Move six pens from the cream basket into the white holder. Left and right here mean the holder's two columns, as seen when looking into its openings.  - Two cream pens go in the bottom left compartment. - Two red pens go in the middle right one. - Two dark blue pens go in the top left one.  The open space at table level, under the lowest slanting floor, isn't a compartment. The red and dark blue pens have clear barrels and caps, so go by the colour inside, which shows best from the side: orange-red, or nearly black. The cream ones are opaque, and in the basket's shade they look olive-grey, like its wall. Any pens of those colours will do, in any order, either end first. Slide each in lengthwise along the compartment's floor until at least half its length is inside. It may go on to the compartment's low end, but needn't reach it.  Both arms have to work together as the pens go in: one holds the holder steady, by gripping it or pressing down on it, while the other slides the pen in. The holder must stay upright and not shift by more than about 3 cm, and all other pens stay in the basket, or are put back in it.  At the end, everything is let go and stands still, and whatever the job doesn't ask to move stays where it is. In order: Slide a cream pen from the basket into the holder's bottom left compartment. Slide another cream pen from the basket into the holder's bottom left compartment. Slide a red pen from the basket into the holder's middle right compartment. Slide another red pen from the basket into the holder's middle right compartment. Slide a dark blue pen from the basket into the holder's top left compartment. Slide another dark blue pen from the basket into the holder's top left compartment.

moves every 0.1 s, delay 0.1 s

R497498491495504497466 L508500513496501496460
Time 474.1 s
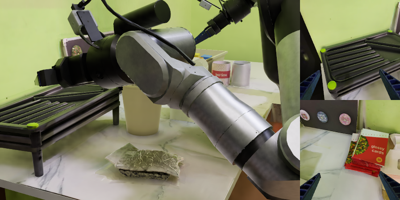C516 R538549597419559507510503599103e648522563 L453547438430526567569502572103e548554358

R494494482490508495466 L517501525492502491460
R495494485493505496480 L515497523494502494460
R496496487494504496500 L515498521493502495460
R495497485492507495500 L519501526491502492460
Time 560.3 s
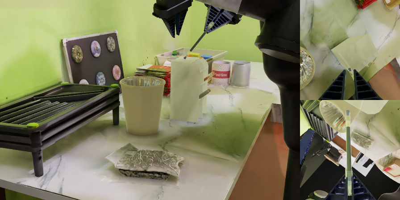C516 R542529509442561446578562487008e646493564 L522536525507586550578464551016e502487431

R533504502499495510492 L516522521503509505500
R530505503499495509492 L515521519503509505500
R518502502499497506492 L509514511501506503500e502513511
R513503502498498504492 L506513505e501512508
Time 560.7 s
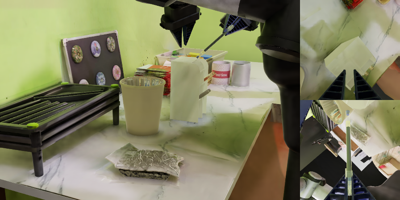C516 R553530510439553442570571491008e658511558 L527543533507585552586468540016e503491437

R515506502499498504492 L506514505
R514506502499498504492 L507514504
R511505501499498503492 L506513503
R509504502499499502492 L505511502
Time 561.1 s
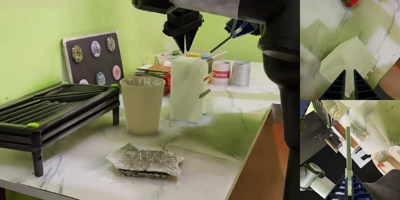C516 R559532511438549439566575493008e663519552 L529548535508585552585467540016e504494439

R507503502499499502492 L504509502
R506502502 L503508502
R506503501500499502492 L503507502
R506503501 L502507501500501500500
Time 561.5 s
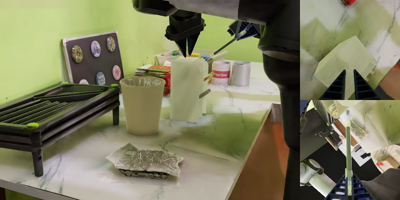C516 R561533511437547438564577493008e665523549 L530550536508585552586467540016e504496440

R506502502499499501492 L502507501
R504501501 L501506501
L502503500
L501503499
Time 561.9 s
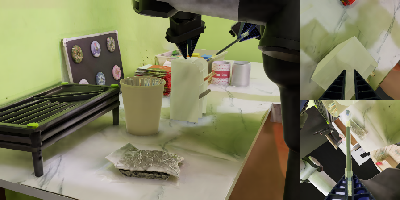C516 R563534512437546437563578493008e665524548 L530551537508584553586467539016e504496441

L501503499
L501503499
L501503499
L501503499
L501503499
L501503499
R492509503 L501503499
R485518506498499501492 L501503499
R480521508 L501503499
R477521509 L501503499
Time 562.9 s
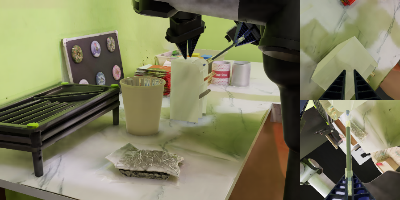C516 R558540514437544435562578492008e662525550 L531551537508584553586467539016e504496441

R476521509 L501503499
R477521509 L501503499
R477521510 L501503499
R476521510 L501503499
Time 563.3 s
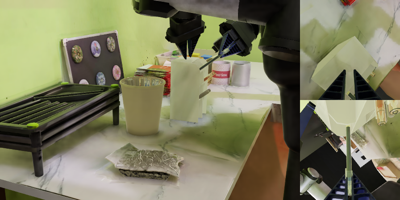C516 R548549517438544435562578492008e656525557 L531551537508584553586467539016e504496441

R482516507 L501503499
R488511505 L501503499
R493506503 L501503499
R496504502 L501503499
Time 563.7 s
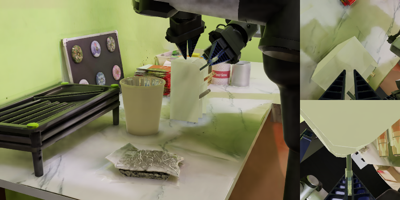C516 R543553519438543435562578492008e651526560 L531551537508584553586467539016e504496441

R499502502501500500514 L501503499
R500501501501500500510 L501503499
R500500501501500500507 L501503499
L501503499
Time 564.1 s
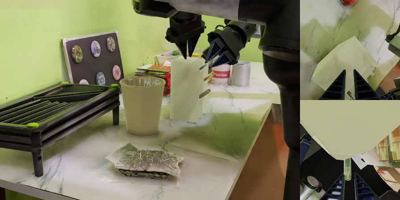C516 R543554519438543435562578492018e650526560 L531551537508584553586467539016e504496441

L501503499
L501503499
R503498504 L501503499
R507495507 L501503499
R509493509 L500499498
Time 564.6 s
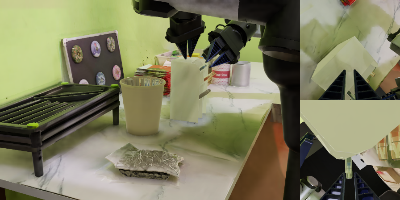C516 R544553521438544435562578493018e651525560 L531551537508584553586467539016e504496441

R509493510 L500494497
R510491510500500500510 L492489485495501501485
R510490509500500500510 L484484476491501502485
R509490508500500500506 L482483476491500503500
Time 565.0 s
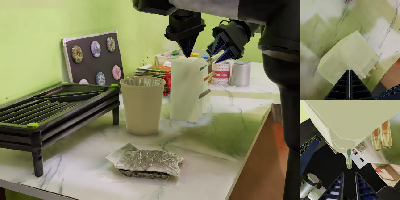C516 R548549525438545435563578494026e653524559 L528549530508588546587471541000e504494439

R510489508 L482492476492501503500
R511487508 L481500473492501502500
R511487508 L479503470491501501500
R507492505 L486503480494501501500
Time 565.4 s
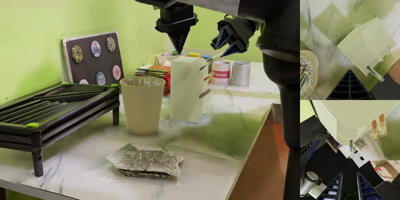C516 R552545528438545435563578494027e656522557 L521547519506594535588479542000e503490436

R507492505 L485503480494500501500
R510488507 L482504473492501502500
R511487508 L479505470491500502500e495503491
R508491506 L487503480494500501500e497503494
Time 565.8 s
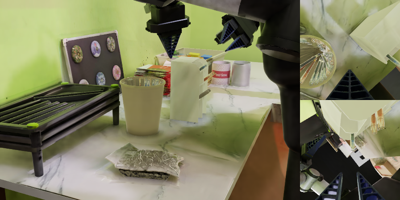C516 R556540530438545435563578494027e657522556 L514549509504597524589486543000e502490433

R503497503 L486502481495500501500
L482503473492501502500
L481504471491501502500
L487503480494501501500
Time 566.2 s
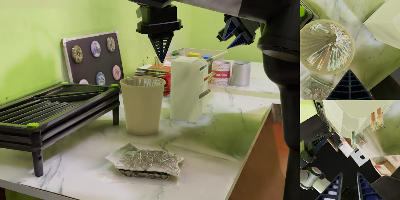C516 R557540531438545435563578494027e658521556 L508550499502599514590492543000e500490430

L490507485495500501500
L492512487495500501500e501495498
L493513489495500501500e501494499
L494509492496500501500
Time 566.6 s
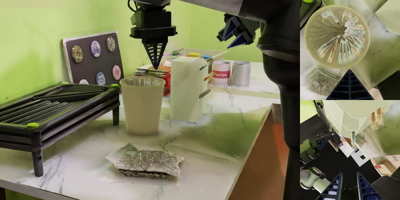C516 R557540531438544435563578493027e658521556 L504554494501600507590496543000e500490429

L496507494497501501500
L497506495
L497505495497500501500
L497505495e503493501
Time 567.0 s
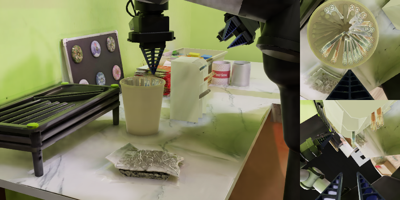C516 R557540531438544435563578493027e658522556 L503556492501600504591498542000e500489429

L497505496498500500500e503492500
L495504495498500501500
L497503497
hold
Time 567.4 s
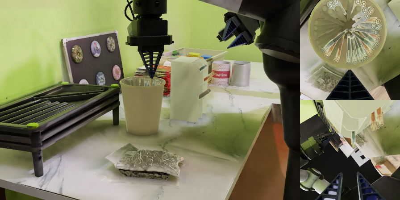C516 R557540531438544435563578493027e658522556 L502558490500600501590499543000e501488429

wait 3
L500502500
L500505500
L500507500
L500508499
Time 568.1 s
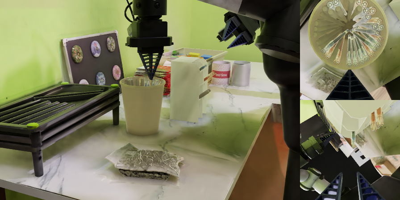C516 R557540531438544435563578493027e658522556 L502560490500600501591500542000e500488429

L500508499
L500507499499501500500
L500505500
L501504500e502496501
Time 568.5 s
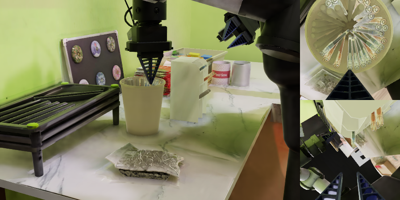C516 R557540531438544435563578493027e658522556 L502562490500600501591500541000e500489429

L500503500e501495500
L499502499
L500503500
L500500500
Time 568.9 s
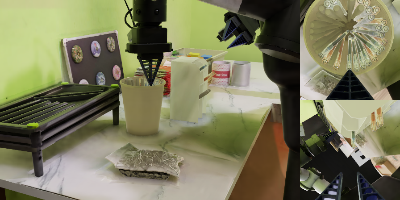C516 R557540531438544435563578493027e658522556 L502563490500600501591500541000e501488429

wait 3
L500502501
L499503502
L498502506
L496502510
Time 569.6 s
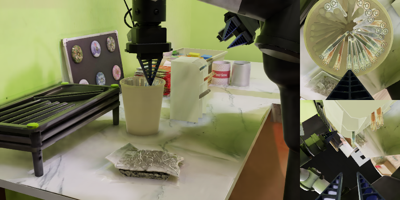C516 R557540531438544435563578493027e658522556 L501563492500600501591500541000e501489431

L496502510
L496503508
L497502504
L498502501
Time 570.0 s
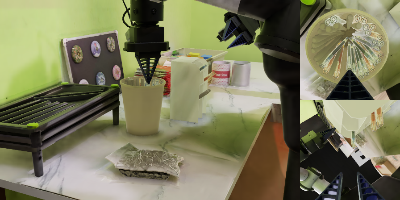C516 R557540531438544435563578493027e658522556 L500563496500600501591499541000e502489434

L499501499
L500500499
hold
L500499499
L500495499
L500492499
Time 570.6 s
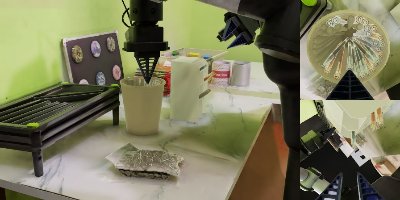C516 R557540531438544435563578493027e658522556 L500562495500600500591500541000e503489435

L500487500
L500484501
L500490502
L500496501
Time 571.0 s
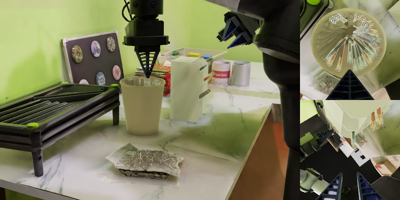C516 R557540531438544435563578493027e658522556 L500558495500600500591500541000e503487435

hold
hold
L500501501500497499522
L500503502499495499522
L500507502498495499515
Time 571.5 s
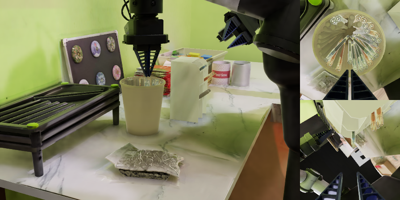C516 R557540531438544435563578493027e658522556 L500558496500600500590500545020e503488435

L500510501498496499500
L500511500
L500511500
L500510500
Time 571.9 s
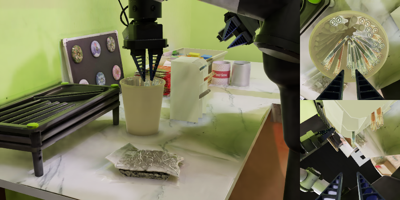C516 R557540531438544435563578493027e658521556 L500562496501600498588500548021e504489437

L500509500
R488495496499503495500 L500507500
R477491491497506489500 L500505500
R471489487498506488500 L500502500500500500479e502495501
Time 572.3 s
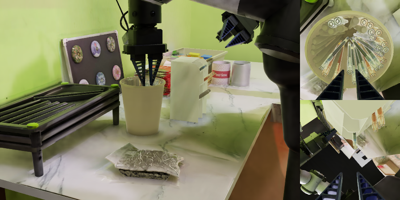C516 R552538529438548437568572487027e655517559 L500565496501600498588500548021e503490437

R470489487498506487500 L500501500500500500479e502494501
R482493492499503493500 L499499501500500500492
R482494493499503493500 L499485501500498500493
R474491490497506488500 L499470501500496500493
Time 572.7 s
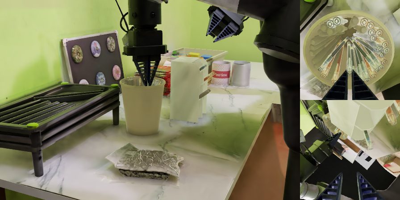C516 R543535525441554440577560479027e648503564 L500564495502600497587500549008e504488437

R481493493499504492500 L500476503501498500493
R485495496500503494500 L499476503501493501493
R480493494498505492500 L499469503500488500493
R479492493499505492500 L498465505500488500493
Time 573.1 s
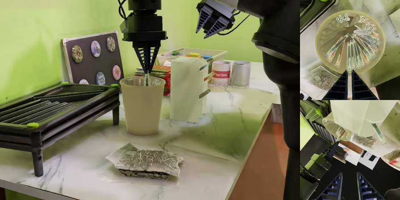C516 R534531522445560442583549472027e638488566 L499552496502600498582500558008e506484438

R480494494499505491500 L499466506503490500493
R479493494499505491500 L501465507507491500493
R479494495499505491500 L500463507508491500493
R478494494499505491500 L503464508509492500493
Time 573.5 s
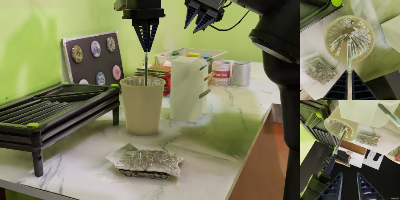C516 R526528519449565444586537464027e627471562 L499538499502600505572496569008e508478436

R478493493499505491500 L505465510510493500493
R480493494499504492500e473489495 L505468510510494500493
R487496496499502495500e484500501 L504480507506497500493
R489496496499502496500 L509491508505498500493e497502495
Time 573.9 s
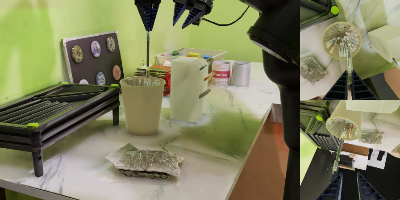C516 R518526517453569445587526458027e616463559 L501526502500599517566487574008e508473432

R490497496500502495500 L514498511506497500493e495505495
R490496496500501496500 L515499510505498499493
R492497497499501497500e490504503 L511499508504498500493
R493498497500502498500e494507505 L508499507504498500493
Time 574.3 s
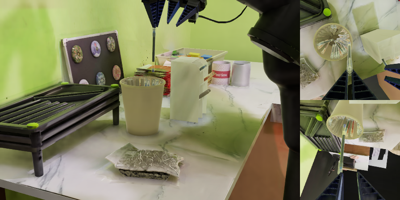C516 R515525515456572446587519455027e611462558 L506526506500597523562482576008e507474431

R494497497499501499500 L507499505503499500493
R495497497500500499500 L506499504502499500493
R496499498500500498500 L506500504502499500493e497506501
R495498497500501498500e494505503 L506499505502499500493e496507501
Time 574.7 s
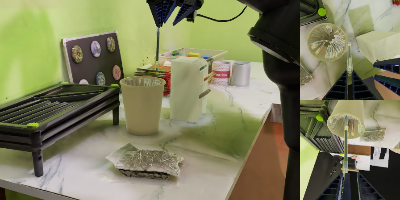C516 R513524515457572446587517454027e609464559 L508525508498596527561480577008e507474430

R495498497e495507505 L507500505502499499493
R497497497 L504500503
R499499499
hold
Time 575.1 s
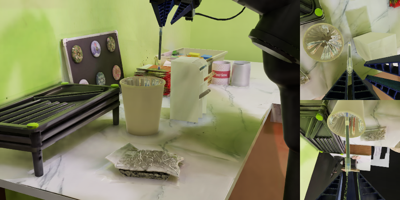C516 R512524514457573446587516453027e607465559 L509525509499596528560478577008e506475430

hold
R496507495
R491514490
R489518487
R489517487
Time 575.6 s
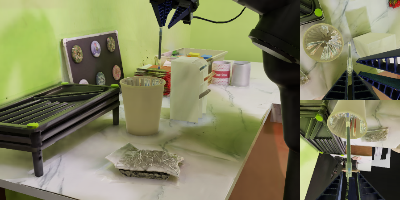C516 R509528512457573447587516453027e605466559 L509525509499596529560478577008e506475430

R493513490e488510504
R496509492e493511506
R498502495499499500472
R499500498500499500472 Le498504501
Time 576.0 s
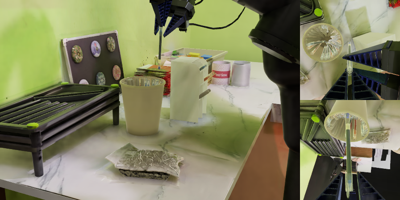C516 R507532509458573446587516453014e601468560 L509525509499596529560478577008e506475430

R499500499500499500486 Le498504501
R500501499500499500492
R500501499500500500492
R500500499501500500492
